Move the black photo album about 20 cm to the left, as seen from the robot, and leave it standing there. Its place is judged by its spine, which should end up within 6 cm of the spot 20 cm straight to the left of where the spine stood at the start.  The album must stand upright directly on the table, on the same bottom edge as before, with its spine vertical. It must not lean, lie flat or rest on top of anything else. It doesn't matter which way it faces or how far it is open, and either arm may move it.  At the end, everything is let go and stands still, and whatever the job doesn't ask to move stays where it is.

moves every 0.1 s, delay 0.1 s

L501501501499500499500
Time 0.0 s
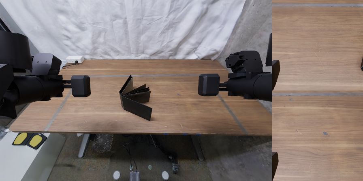C546 R567562322498563577600501502086 L443562322501563578600499500086

L505502504497499498500
L511503508495497495500
L517505512493495493500
L521509515490492492500
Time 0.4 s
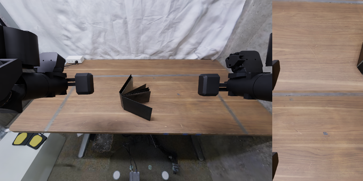C546 R567562322498563577600501502086 L447564325502568574600494504086

L526512516488491492500
L532515517487490492500
L536517516486488493500
L540520515486487494500
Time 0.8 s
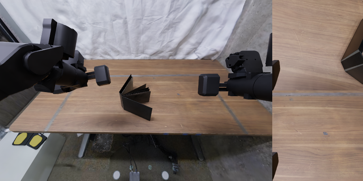C546 R567562322498563577600501502086 L459570332500580560597486520086

L542523512487487496500
L543524509488486498500
L543525506489486501500
L542525502491487502500
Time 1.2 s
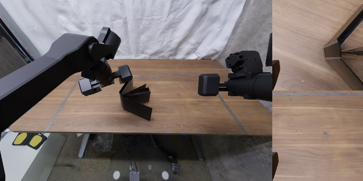C546 R567562322498563577600501502086 L474579336493589546592488538086

L540525499493488503500
L537524497495489504500
L532521496497491504500
L525517495498493504500
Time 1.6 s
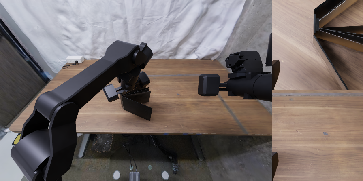C546 R567562322498563577600501502086 L491591335480592535584498554086

L519512496499495503500
L511506498500497502500
L505502499
hold
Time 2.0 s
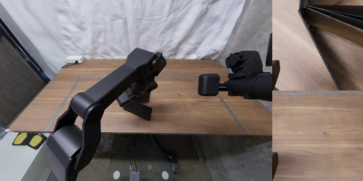C546 R567562322498563577600501502086 L496595334476591533581501558086

hold
hold
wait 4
L499506501500496500460
L499511502500493500460
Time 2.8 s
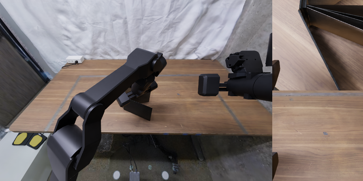C546 R567562322498563577600501502086 L496595334475591533581501559071

L499509501500495500468
L499509501500496500490
L499509501500495500508
L498509501500495500500
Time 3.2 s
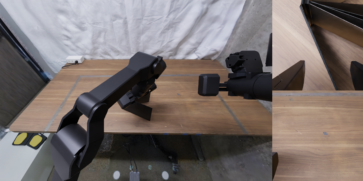C546 R567562322498563577600501502086 L495598334473591531577501564040

L498509501500495500500
L498509501500495500500
L498508501500496500500
L498507500499496500500
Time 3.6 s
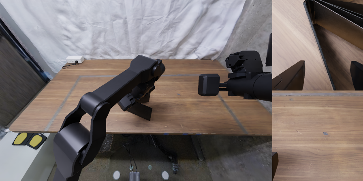C546 R567562322498563577600501502086 L495602334471591529572501569040

L499507500
L499506501500498500500
L499506501500498500500
L499505501500497499500
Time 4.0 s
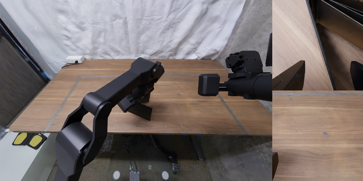C546 R567562322498563577600501502086 L494604335470591528570501572040

L499505500
L498504500500498500500
L499505501
L499504501
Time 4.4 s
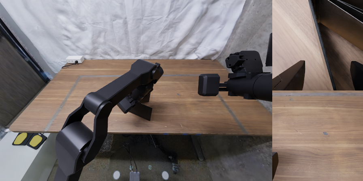C546 R567562322498563577600501502086 L493606335470591527568501574040

L498505500
L499506500
L499505500
L499504501
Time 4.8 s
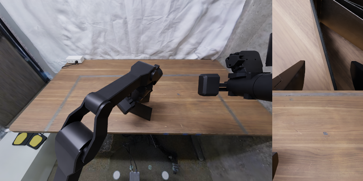C546 R567562322498563577600501502086 L493608335469591527567501574040

L499503501
hold
hold
hold
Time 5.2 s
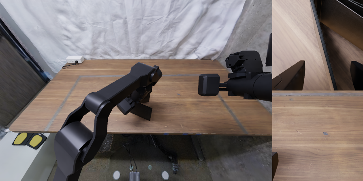C546 R567562322498563577600501502086 L493609335469591527567501574040

hold
L500500500500500500460
L500499500500500500460
L500500500500500500474
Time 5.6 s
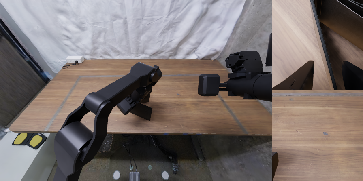C546 R567562322498563577600501502086 L493609335469591527567501574015

hold
hold
hold
hold
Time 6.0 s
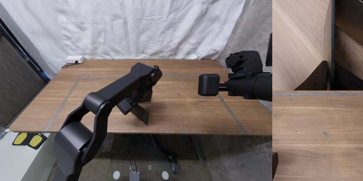C546 R567562322498563577600501502086 L493609335469591527567501574002

L500495500
L500491500
L498485500
L496481500
L498488501
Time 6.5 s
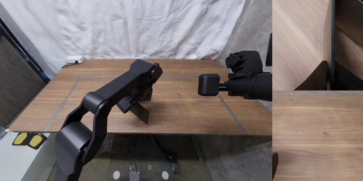C546 R567562322498563577600501502086 L492604335469591527567501574002

L499496500
hold
hold
hold
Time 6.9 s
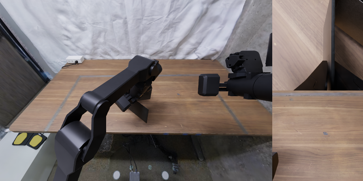C546 R567562322498563577600501502086 L492603335469591526567501574002

hold
L496500502
L485500505
L469500507
L455500508
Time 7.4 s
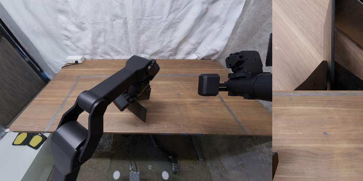C546 R567562322498563577600501502086 L488603336469591527567501574002

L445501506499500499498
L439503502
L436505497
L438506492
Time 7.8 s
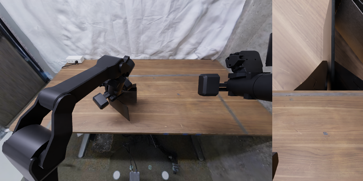C546 R567562322498563577600501502086 L462604338470592525567501575002

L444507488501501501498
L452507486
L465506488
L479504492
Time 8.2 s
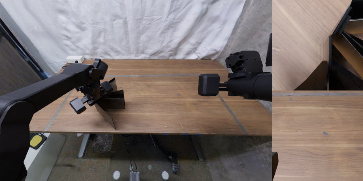C546 R567562322498563577600501502086 L442605333470591527567500574002

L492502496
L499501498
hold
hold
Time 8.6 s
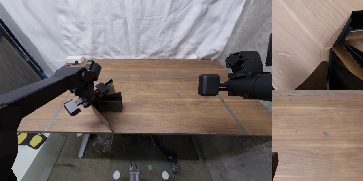C546 R567562322498563577600501502086 L440606332470592527567500574001

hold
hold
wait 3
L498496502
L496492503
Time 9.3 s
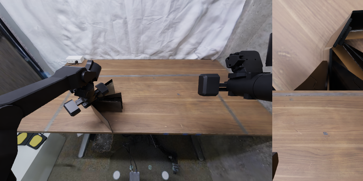C546 R567562322498563577600501502086 L440606332470592527567500574001

L493492506
L492495507
L492497507
L495498505
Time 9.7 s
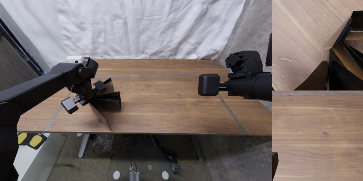C546 R567562322498563577600501502086 L438604334470592527567500574001

L495499504
L495499505
L494500505
L495499505
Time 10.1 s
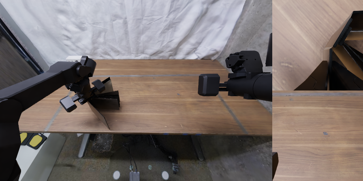C546 R567562322498563577600501502086 L436604335470592526567501574001

L495499504
L495499504
L497499503
L497500504
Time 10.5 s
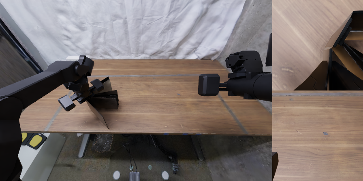C546 R567562322498563577600501502086 L434604337470592526567501574001

L497502504
L497502503
L497502503
L497502503
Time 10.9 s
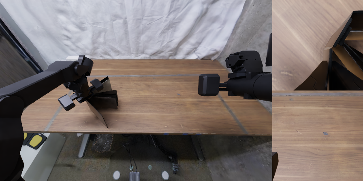C546 R567562322498563577600501502086 L433604338470592526567501574001

L498503503
L499504501
L500504500
L500504500
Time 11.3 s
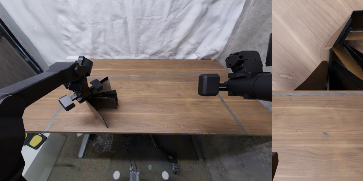C546 R567562322498563577600501502086 L432606338470592526567500574001

L500503501
L499501501
hold
hold
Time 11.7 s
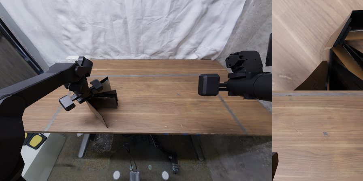C546 R567562322498563577600501502086 L432606338470592527567500574001

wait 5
L500501500500500500514
L500500500500500500511
L500499500500500500510
L500496500
L505485495
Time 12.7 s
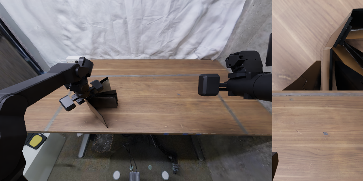C546 R567562322498563577600501502086 L432607338470592526567501574012

L510476491
L512470489
L512470489
L512470489
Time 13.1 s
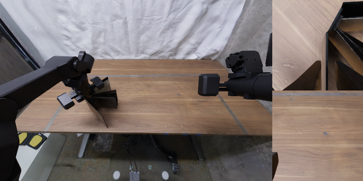C546 R567562322498563577600501502086 L436596335470592527568501574012

L512470489
L507482493
L502493498
hold
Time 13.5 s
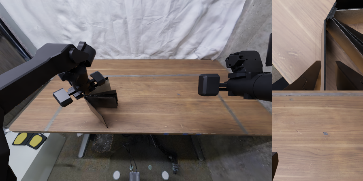C546 R567562322498563577600501502086 L440589332470592527567500574012

hold
hold
hold
hold
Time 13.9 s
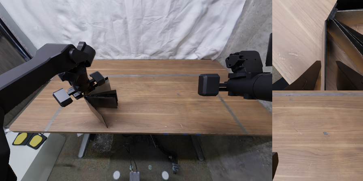C546 R567562322498563577600501502086 L439589332470592527567500574012

hold
hold
hold
hold
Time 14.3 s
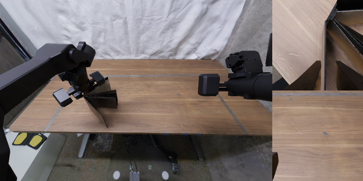C546 R567562322498563577600501502086 L439589332470592527567500574012

hold
hold
hold
hold
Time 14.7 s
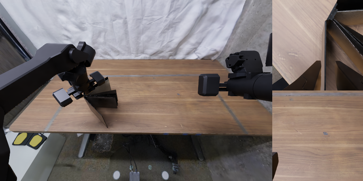C546 R567562322498563577600501502086 L439589332470592527567500574012

done
